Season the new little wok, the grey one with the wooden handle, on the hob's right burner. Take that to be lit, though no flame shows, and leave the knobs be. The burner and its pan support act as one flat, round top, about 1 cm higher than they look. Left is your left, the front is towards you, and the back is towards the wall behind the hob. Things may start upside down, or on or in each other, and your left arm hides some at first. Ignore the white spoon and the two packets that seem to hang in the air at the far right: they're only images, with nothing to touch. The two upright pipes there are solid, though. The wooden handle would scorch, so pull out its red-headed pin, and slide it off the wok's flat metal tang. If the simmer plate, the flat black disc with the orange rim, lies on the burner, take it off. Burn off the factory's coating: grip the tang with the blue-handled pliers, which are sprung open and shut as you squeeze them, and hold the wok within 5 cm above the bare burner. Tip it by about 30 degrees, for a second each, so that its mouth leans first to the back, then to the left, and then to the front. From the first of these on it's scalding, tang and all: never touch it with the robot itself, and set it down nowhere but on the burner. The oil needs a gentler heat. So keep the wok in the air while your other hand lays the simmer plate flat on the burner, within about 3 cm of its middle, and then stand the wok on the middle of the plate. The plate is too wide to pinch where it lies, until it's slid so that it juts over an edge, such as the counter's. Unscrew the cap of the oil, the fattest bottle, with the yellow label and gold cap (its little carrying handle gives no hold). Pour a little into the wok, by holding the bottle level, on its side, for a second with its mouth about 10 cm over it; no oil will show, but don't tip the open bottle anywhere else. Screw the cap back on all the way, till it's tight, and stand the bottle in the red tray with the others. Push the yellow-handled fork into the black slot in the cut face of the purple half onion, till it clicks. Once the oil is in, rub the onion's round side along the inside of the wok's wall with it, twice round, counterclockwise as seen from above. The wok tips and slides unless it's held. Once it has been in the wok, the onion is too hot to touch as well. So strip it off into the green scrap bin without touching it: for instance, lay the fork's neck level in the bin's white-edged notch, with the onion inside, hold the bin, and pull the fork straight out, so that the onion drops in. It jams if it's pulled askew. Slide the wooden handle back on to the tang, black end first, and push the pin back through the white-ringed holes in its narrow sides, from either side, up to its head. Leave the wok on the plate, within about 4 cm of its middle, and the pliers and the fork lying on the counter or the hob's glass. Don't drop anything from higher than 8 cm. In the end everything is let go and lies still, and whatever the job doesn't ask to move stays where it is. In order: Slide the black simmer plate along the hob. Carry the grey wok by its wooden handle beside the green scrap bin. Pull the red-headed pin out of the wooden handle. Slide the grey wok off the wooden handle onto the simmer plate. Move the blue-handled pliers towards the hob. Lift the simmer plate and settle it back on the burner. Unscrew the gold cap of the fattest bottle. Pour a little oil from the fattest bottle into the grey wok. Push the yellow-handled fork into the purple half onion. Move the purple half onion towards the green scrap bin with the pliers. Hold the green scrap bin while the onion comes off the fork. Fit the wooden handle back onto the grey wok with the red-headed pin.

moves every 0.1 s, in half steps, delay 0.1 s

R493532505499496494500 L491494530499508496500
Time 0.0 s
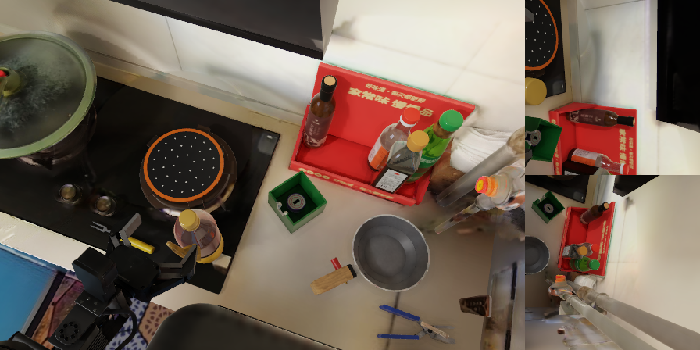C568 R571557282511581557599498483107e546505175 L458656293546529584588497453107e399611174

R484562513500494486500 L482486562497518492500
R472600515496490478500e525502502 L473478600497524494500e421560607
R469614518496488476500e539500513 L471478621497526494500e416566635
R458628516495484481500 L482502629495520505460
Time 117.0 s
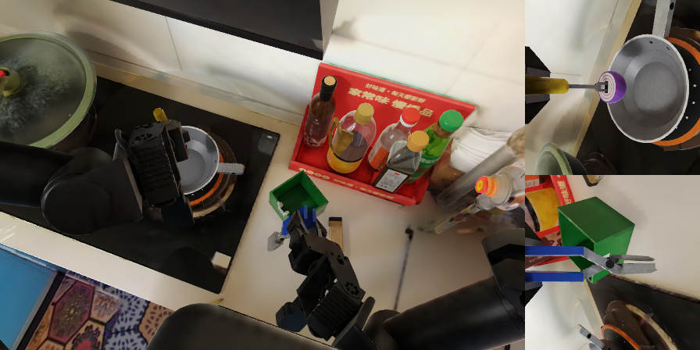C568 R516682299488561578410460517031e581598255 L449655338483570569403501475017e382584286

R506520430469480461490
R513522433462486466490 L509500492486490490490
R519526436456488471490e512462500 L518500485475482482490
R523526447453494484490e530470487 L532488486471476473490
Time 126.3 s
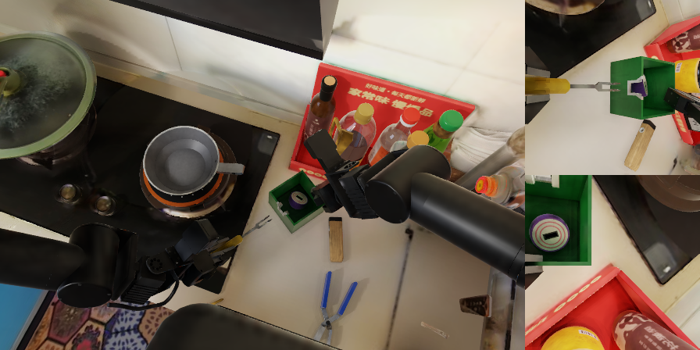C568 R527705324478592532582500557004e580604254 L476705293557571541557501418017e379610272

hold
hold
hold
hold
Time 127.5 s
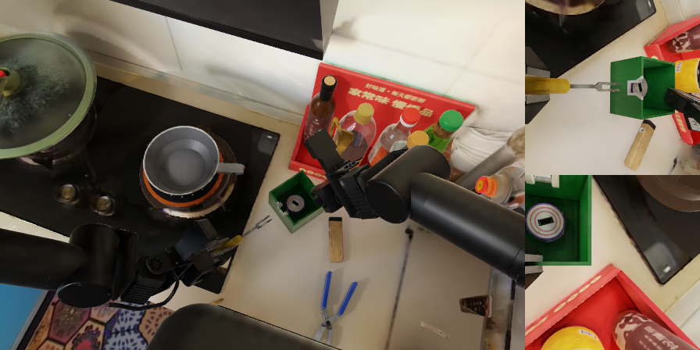C568 R527705324478592532582500557004e580604254 L476705293557571541557500418017e379610272

hold
hold
hold
hold
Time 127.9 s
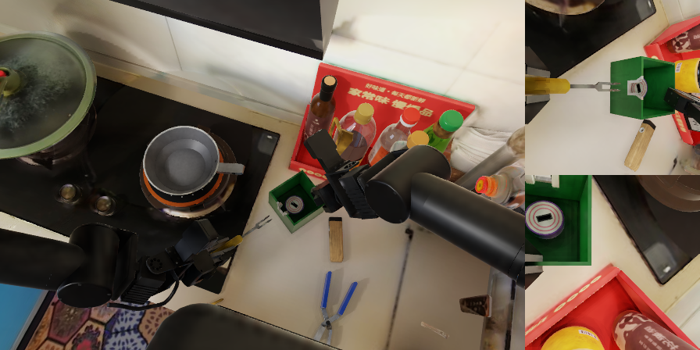C568 R527705324478592532582500557004e580604254 L476705293557571541557500418017e379610272

hold
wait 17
R500500500500500500532 L471506511505500505490
R500500500500500500532 L443512524510500508490
R496498499500500502525 L431510522503478504490
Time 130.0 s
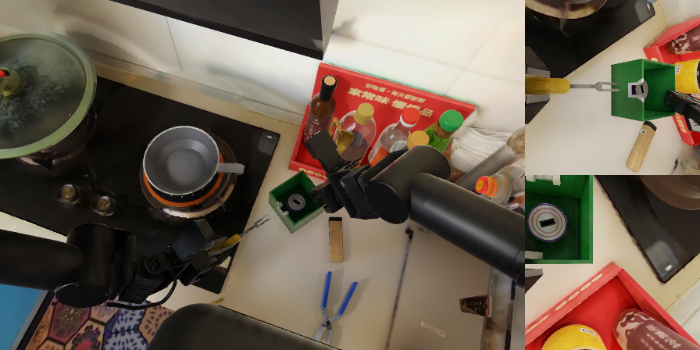C568 R528705324478592532582499557019e580604254 L473706294556571542557503418017e378609272

R492496501500500502507 L437504513493458495490
R501470492 L463522496493470493490
R507442483 L483540495495486497490
R514420465489498496500 L495548497
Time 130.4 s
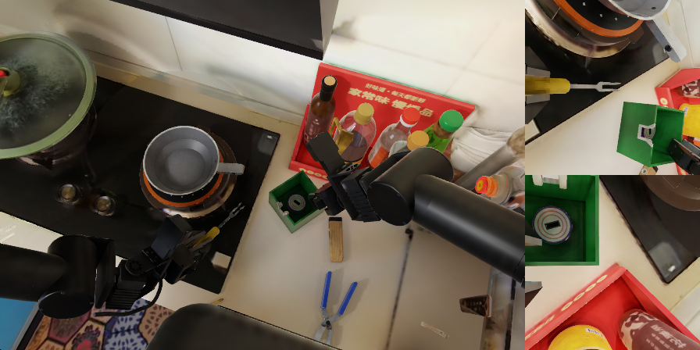C568 R528703321479592532582500557034e582602253 L463708297549571551572500431017e376609269

R516412451478498492500 L501546496
R517404436467496487500 L501530496500500500524
R522402427458496483500 L501512496500500500524
R521404421458502479500e475418531 L502502500500500500521
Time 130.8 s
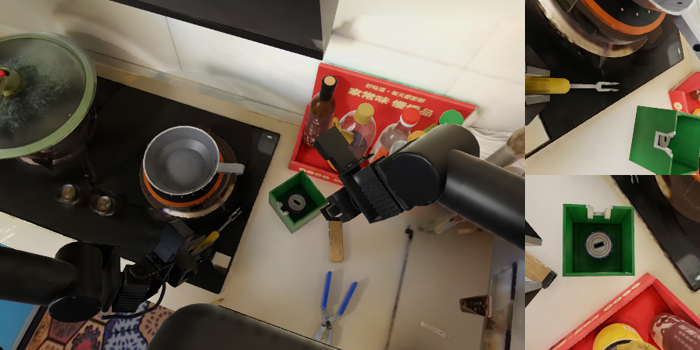C568 R533688307486598511582506557034e586591253 L463715296548571552573500432026e378613269

R521408421459510477500e470418528 L502500500500500500506
R521446433473532472526 L490482488
R514480453489550471526 L475464474
R510518464501556473518 L467462449504506501500
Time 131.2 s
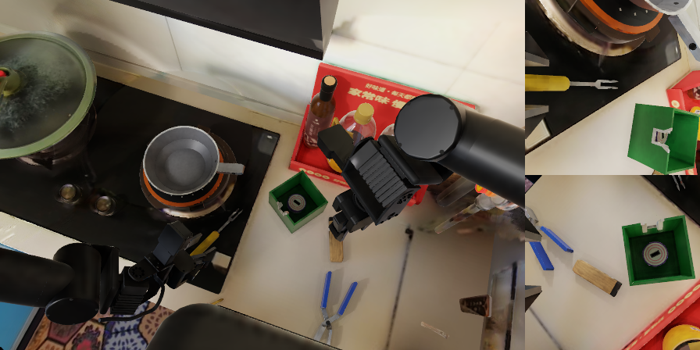C568 R536674293501599487591504540049e583578257 L462713295549570552573500432039e377612268

R502534479512556476500 L468468433511510502500
R493542481515556479500 L469482406516516501500
R488544480515556481500 L472488389520522500500
R488546478515558481500 L472498375517526505500
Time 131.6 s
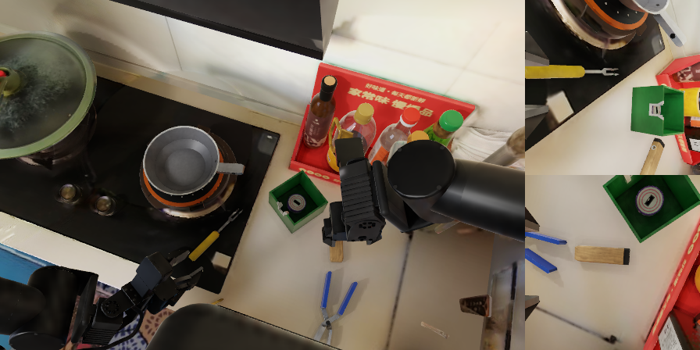C568 R537681290515599493599485498060e586579255 L457705281554564555566508425039e372607264

R486546478515558483500 L473500379513526506500
R484548476517556483500 L491512412486524515500
R482552479519554482500 L504524442461522523500e492464514
R482560481534536486500 L518506487467514518500
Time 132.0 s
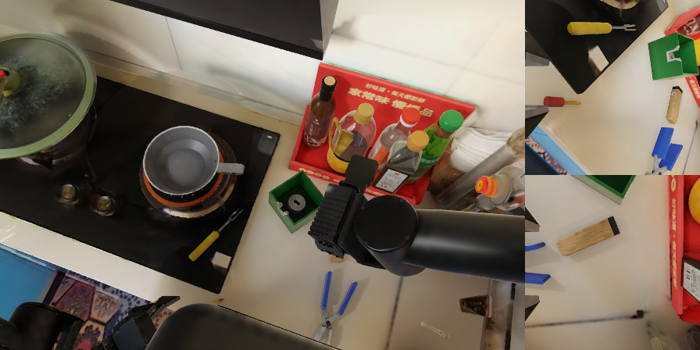C568 R537690288528596498585475454060e585588255 L454708259558570542550510414039e370606261

R487566484546522486500 L517502507476510512500
R493556481544488494500 L512500510487504506500
R496542487538460499500 L504498513
R507528495535448500500 L501500506
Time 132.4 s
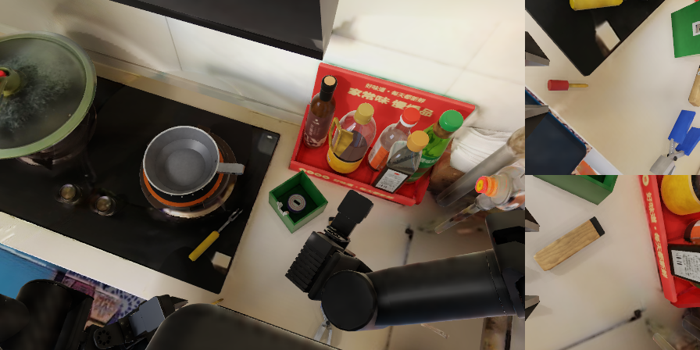C568 R536700288534590528581487443060e579599256 L456708258555579526544500410039e370602263

R510520496533446500500 L498502502
R512516500532446498500
R512516500532444498500
R513514502524454500500e521514480
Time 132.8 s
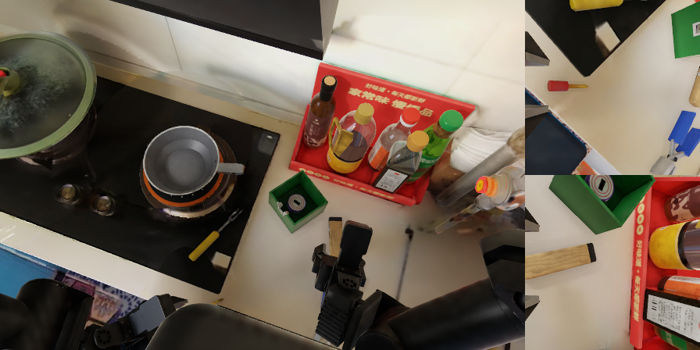C568 R536704289515579560597499477060e581600255 L456708258555580526544500410039e370602263

R514514500518466499500e524516477
R508508501510486498500
R504504497
R494498501
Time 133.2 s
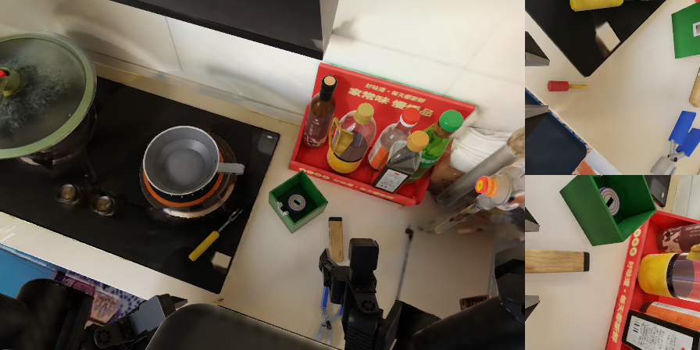C568 R539706289503571570600499496060e584603252 L456708258554580526544500410039e370602263

R494498501
R494498501
R494498501
R494498503
R494498503
R496498503
hold
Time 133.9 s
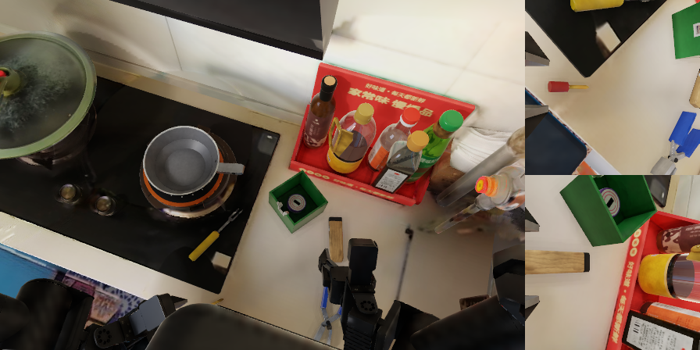C568 R538706289503571570600499496060e583603252 L456708258554580527544500410039e370603264

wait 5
R499516508 L509512505
R501532516 L518526509
R501544518 L524532510
R499546518e499538482 L524534510502500498500
R499542516e502538479 L522532508
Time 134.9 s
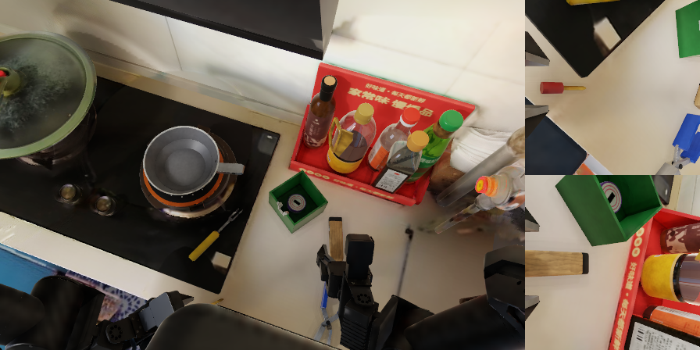C568 R538712293503571570600499497060e582607251 L459714260554580527544500410039e373607265

R503540516 L519532505
R501524508500502500460 L513518502500502498461
R500510500500502500460 L506504499500502498461
R500502498500502500460 L500500498500500500472
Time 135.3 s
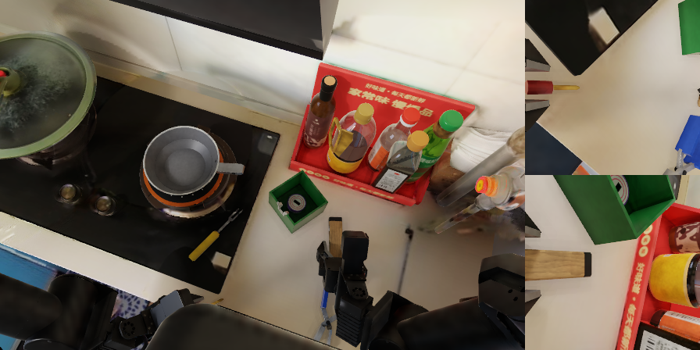C568 R538718295503571570600500496040e581612249 L462718261555579527544500410021e377612267

R502502500500500500470 L500500498500500500487
R502502500500500500471 L500500498500500500487
R502502500500500500471 L499500496500500500487
R504502499500500500471
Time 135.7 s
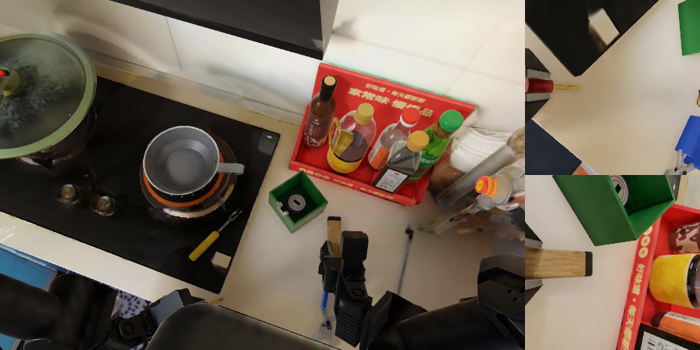C568 R537718295503571570600500496030e581612249 L462718262555579527544500410014e377612267

hold
hold
R504472499 L502474498
R504444499 L502450498
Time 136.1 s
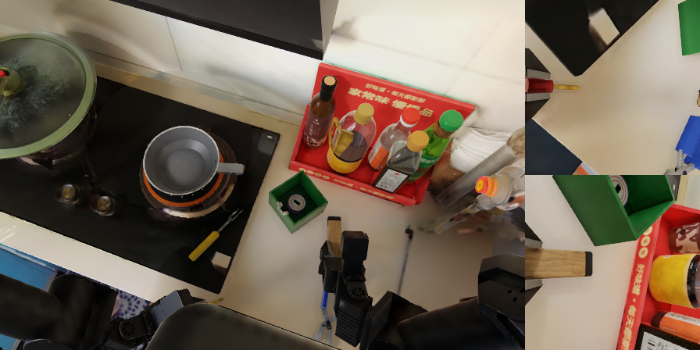C568 R537717295503571570600500496030e582611249 L462718261555579527544500410014e376612267

R514422524500496488490 L517434513499494494490
R528416544502492477490 L531434525500488490490
R535406573505484469490e513400526 L555438547502474486490
R537406583502478463490e506392523 L568444563501464482490
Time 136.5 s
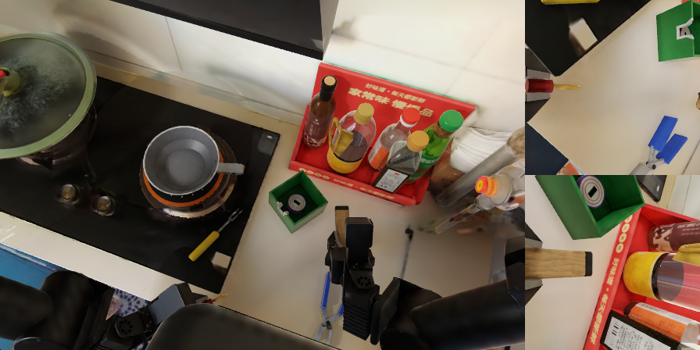C568 R541704299507571570599490500030e584597253 L466706264556577531550498414014e374607267

R507416584497462474490 L555452584501456482490
R472432574491446483490 L531462596502448487490
R455452555484442491490 L512470603501446494490
R449464546483442495490 L508472602501446496490
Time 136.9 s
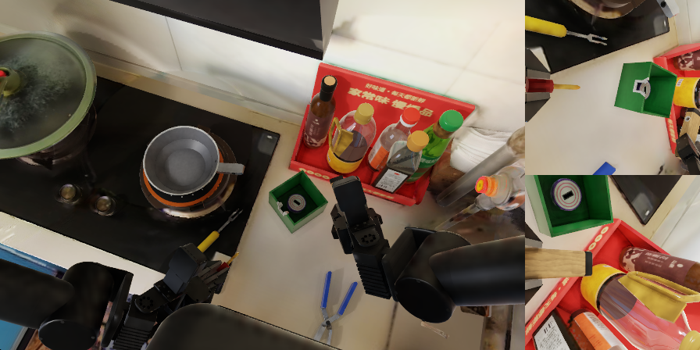C568 R539691312497575566592476532030e582578258 L474698282549572550576493436014e378611269

R444470540483442497490e479452508 L504472605503446495490
R442470541481440497490e479470508 L506472603503446495490
R441470543482442499490 L506478582503458495490e535518528
R439472543483442497490 L509480561503470495490e531512527
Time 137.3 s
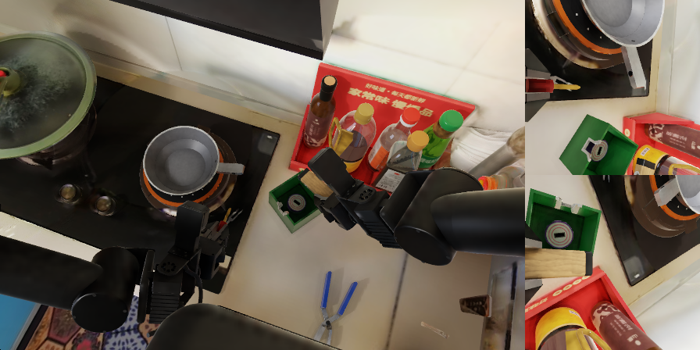C568 R526687318472585546569484571030e576568260 L474693302527571565595492469014e383616273

R440476539481440497490 L506490532502486498490
R440476539481440497490e453522520 L504494513
R443484536486454498490e463538519
R438494529488468502490
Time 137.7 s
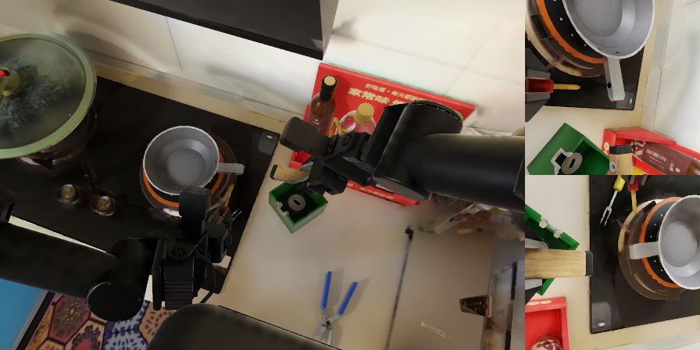C568 R514682324460590518532496595030e566568265 L475691307522570568597491478014e386617275

R444510518494482499490
R448514515
R466512502
R484504499
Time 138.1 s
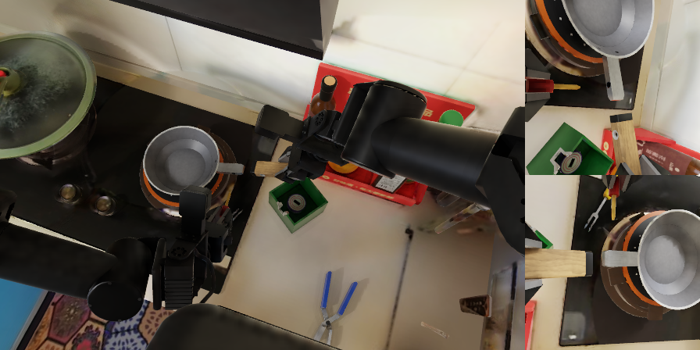C568 R504683328459591510522500598030e561577267 L475691307522570568597490478014e386617275

hold
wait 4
R494500499
R487500496
R480502500
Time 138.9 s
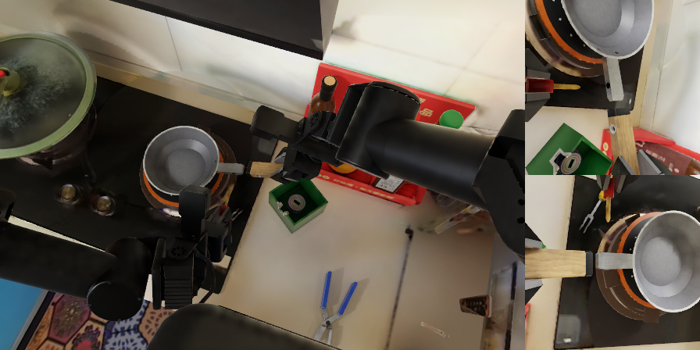C568 R503683328458590509522500598030e561579267 L474691307522570568597490478014e386617275

R474506501e500530500
R470508503
R466510504
R468510506
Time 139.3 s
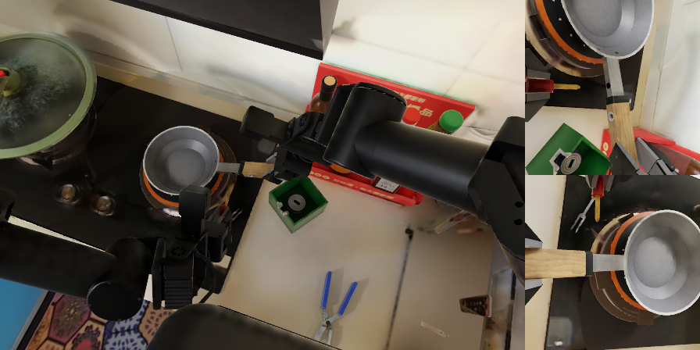C568 R499684329459591510522499598030e560583267 L474691307522570568597490478014e386617275

R466510502
R469510499 L502500514
R474508501 L505502530498498500490
R476506500 L507498539
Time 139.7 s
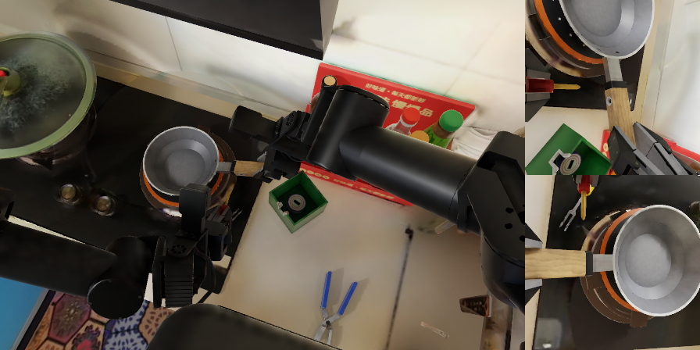C568 R494686330459591510522499598030e559591266 L474692309522570568597490479014e386617276

R476506500 L509496537
R474508501 L508496521
R473508499 L505498507
R479506496 L504500499
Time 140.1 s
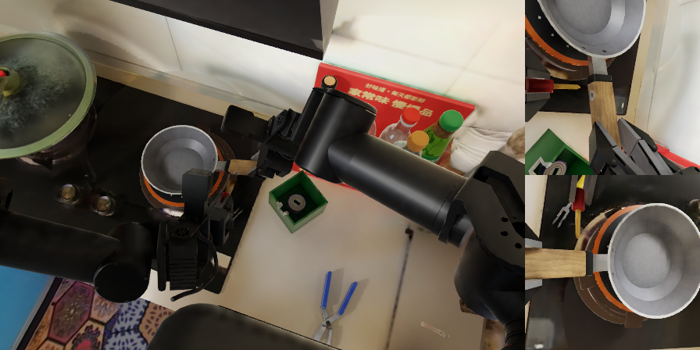C568 R491687331460591510521498598030e558599265 L475692315521570568597491480014e387616277

R487504494
R495502497
hold
hold
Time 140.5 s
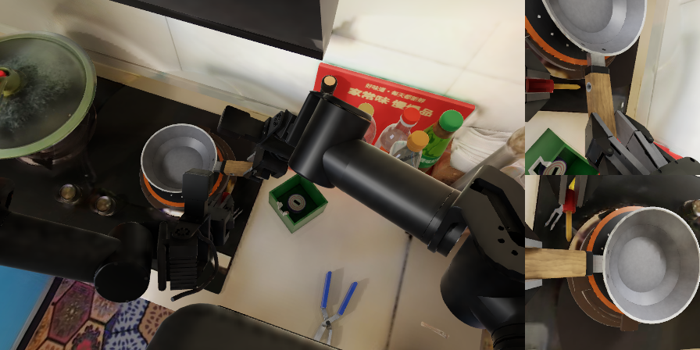C568 R489688331458590510522500598030e557604263 L475692315521570568597490480014e387616277

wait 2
R498500498502500500490 L500500500
R496500499504502501490 L496502501
R496502499 L494502503502502500490
R494502499 L490504504
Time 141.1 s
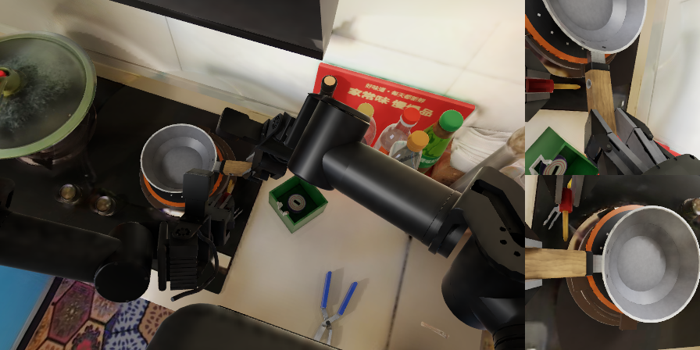C568 R488688330458590511523498597030e557604263 L475692315522570568597490479014e387616277

R492502499 L488504502504500501490
R492502501 L488504502
R496500501 L492504499
L496502501
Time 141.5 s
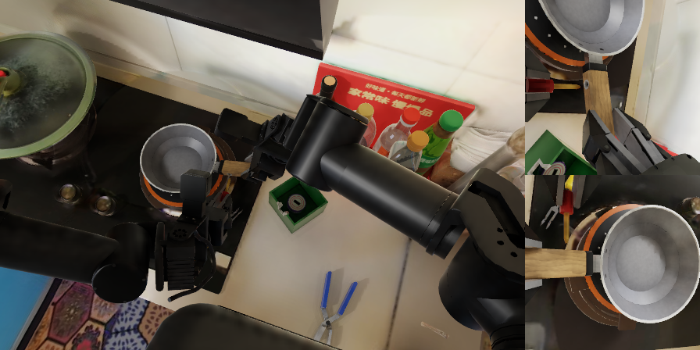C568 R488688331458590512523498597030e557605263 L474692316522569569597491478014e387616277

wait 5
L497500505
L495498509
L498498514
L501498518
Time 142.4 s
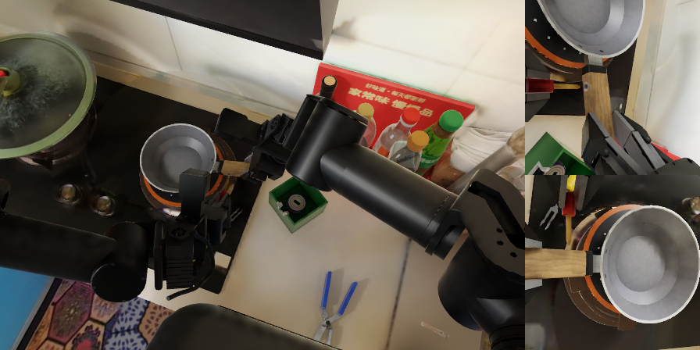C568 R487688330458590512523498597030e557605263 L474692316522569569597491478014e386615277

L504496524
L506496525
L507496529
R495500495 L506494535
